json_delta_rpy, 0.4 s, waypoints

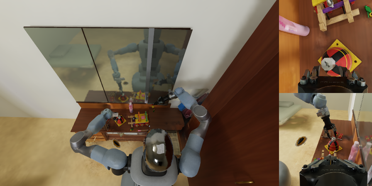R 579 -52 354, -16 82 -54, 98 19 -1, 4. L 549 364 105, 38 -18 -91, -92 7 -40, 50. Camera -124 76 1340, 66 2 -75, 3 -100 0

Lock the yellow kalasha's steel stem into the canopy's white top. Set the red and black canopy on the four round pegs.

{"right": {"position": {"x": 0.0, "y": 0.1, "z": 0.0}, "grip": 0.00}, "left": {"position": {"x": -0.5, "y": -8.2, "z": 3.8}, "rotation": {"roll": 19.1, "pitch": 0.9, "yaw": -10.7}}}
